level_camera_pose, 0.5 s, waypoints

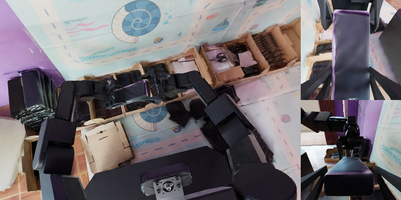R -34 844 380, -99 3 -15, -15 -3 99, 99. L -121 882 367, 81 57 12, 14 0 -99, 71. Camera 1182, 0 93 36, 100 0 0
R491711345401503485485497599099 L470721342581557512514500401071

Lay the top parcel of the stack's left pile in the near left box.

R491711345401503485485498599029 L470721342581558512515500401030
